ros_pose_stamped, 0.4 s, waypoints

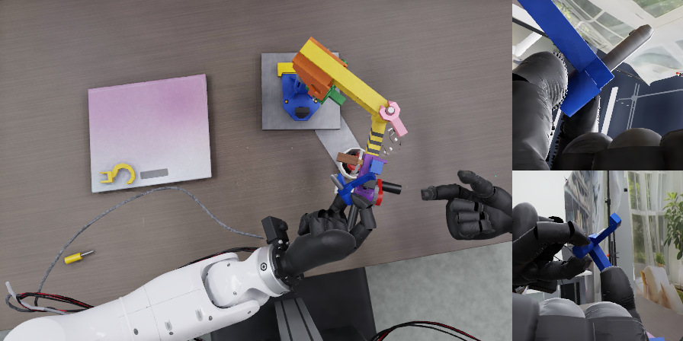R 333 -240 349, 74 50 44, 29 -84 46, 43, tips 1 -114 200, 7 -173 196, -3 -123 118, 10 -123 107, 23 -120 99. L 345 -100 342, 68 -69 -26, -4 -39 92, 13, tips -15 129 193, -17 150 191, -27 122 116, -12 121 111, 6 120 104. Camera 347 50 1167, 8 -1 -100, -16 -99 0
right_pose: {position: {x: 0.3331, y: -0.2396, z: 0.3487}, orientation: {x: -0.445, y: -0.283, z: -0.850, w: 0.023}}
right_gripper: {position: 0.0434}
right_thumb: {thumb_x: 0.0012, thumb_y: -0.1136, thumb_z: 0.1996}
right_index: {index_x: 0.0074, index_y: -0.1729, index_z: 0.1956}
right_middle: {middle_x: -0.0025, middle_y: -0.1226, middle_z: 0.1182}
right_ring: {ring_x: 0.0101, ring_y: -0.1230, ring_z: 0.1073}
right_little: {little_x: 0.0234, little_y: -0.1204, little_z: 0.0990}
left_pose: {position: {x: 0.3448, y: -0.0996, z: 0.3421}, orientation: {x: 0.772, y: 0.187, z: 0.312, w: 0.521}}
left_gripper: {position: 0.0127}
left_thumb: {thumb_x: -0.0152, thumb_y: 0.1291, thumb_z: 0.1930}
left_index: {index_x: -0.0167, index_y: 0.1503, index_z: 0.1906}
left_middle: {middle_x: -0.0274, middle_y: 0.1223, middle_z: 0.1165}
left_ring: {ring_x: -0.0118, ring_y: 0.1206, ring_z: 0.1114}
left_little: {little_x: 0.0061, little_y: 0.1195, little_z: 0.1036}

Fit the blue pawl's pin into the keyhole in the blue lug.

right_pose: {position: {x: 0.3335, y: -0.2396, z: 0.3484}, orientation: {x: -0.446, y: -0.283, z: -0.849, w: 0.023}}
right_gripper: {position: 0.0451}
right_thumb: {thumb_x: 0.0015, thumb_y: -0.1136, thumb_z: 0.1995}
right_index: {index_x: 0.0076, index_y: -0.1725, index_z: 0.1955}
right_little: {little_x: 0.0235, little_y: -0.1203, little_z: 0.0991}
left_pose: {position: {x: 0.3364, y: -0.1471, z: 0.3660}, orientation: {x: 0.726, y: 0.151, z: 0.395, w: 0.542}}
left_gripper: {position: 0.0000}
left_thumb: {thumb_x: -0.0155, thumb_y: 0.1289, thumb_z: 0.1932}
left_index: {index_x: -0.0169, index_y: 0.1507, index_z: 0.1909}
left_middle: {middle_x: -0.0275, middle_y: 0.1223, middle_z: 0.1164}
